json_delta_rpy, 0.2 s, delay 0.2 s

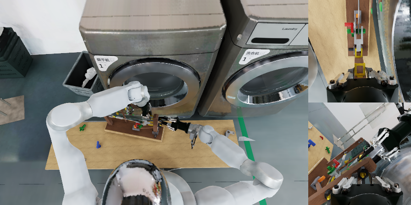R 488 -70 427, 41 90 -13, 58 -14 80, 25. L 503 -8 433, -5 -22 -97, 98 -19 -1, 27. Camera 41 -41 1491, 47 1 -88, -3 -100 -2

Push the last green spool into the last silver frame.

{"right": {"position": {"x": 0.1, "y": -0.6, "z": 0.0}, "grip": 0.41}, "left": {"position": {"x": -0.7, "y": -0.5, "z": -0.3}, "grip": 0.41}}
